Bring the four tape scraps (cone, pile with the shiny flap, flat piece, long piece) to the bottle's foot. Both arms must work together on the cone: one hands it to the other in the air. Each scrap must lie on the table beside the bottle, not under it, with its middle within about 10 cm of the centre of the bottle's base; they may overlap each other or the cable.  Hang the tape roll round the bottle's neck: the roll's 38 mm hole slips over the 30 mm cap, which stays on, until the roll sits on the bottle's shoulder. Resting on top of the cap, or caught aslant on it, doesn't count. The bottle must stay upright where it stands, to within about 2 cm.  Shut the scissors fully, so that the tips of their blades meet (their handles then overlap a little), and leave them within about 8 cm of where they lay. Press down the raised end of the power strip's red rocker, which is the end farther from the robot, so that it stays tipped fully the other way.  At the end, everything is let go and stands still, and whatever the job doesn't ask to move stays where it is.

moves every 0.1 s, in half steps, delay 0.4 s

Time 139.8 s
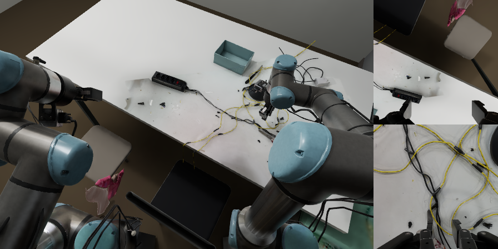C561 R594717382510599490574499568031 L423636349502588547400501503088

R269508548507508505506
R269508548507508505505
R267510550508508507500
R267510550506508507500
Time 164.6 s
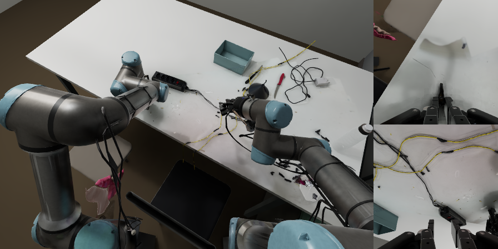C561 R541686380466571562412500452029 L445739415500600500497500600013

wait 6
R496500501 L500488500500494500490
R492500500 L500476500500490500490
R482502502 L504446499498472502490
R472502504 L510416500498458502490
R456502505 L531390493499434504490
R444502508 L555374488497416507490
R428504509 L584374480494400510490
R417506512 L607380473492388512490
R401508513 L622394468490382512490
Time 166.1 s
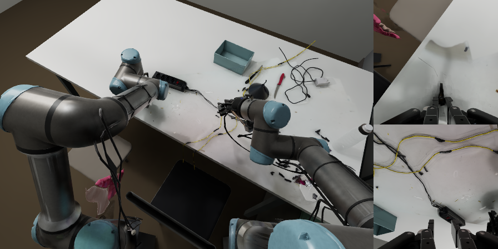C561 R539686380466571562412499452029 L445734414500600499487501599013

R388508514 L629408464488378513490
R385510517 L631422463486378511490
R383512517 L631434463486378509490
R392518523 L628444466483376508490
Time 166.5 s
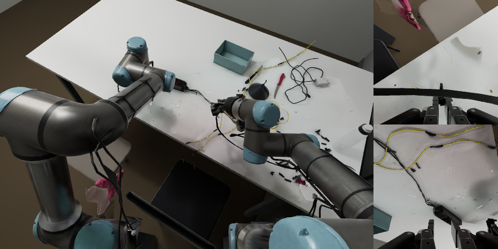C561 R531687381466571562412499452029 L453720412497600496450502587013

R402524527 L626454467483376506490
R417532532 L620464468482378504490
R432536535 L616470469482380504490
R446538536 L606476471484390503490
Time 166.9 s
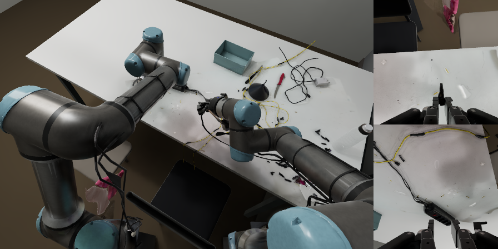C561 R518689382466571562412500452029 L468710408496599489414502551013

R459536536 L596480473484400501490
R470532533 L581484478486416501490
R478528529 L570488481488428501490
R484520522 L552490487492446500490
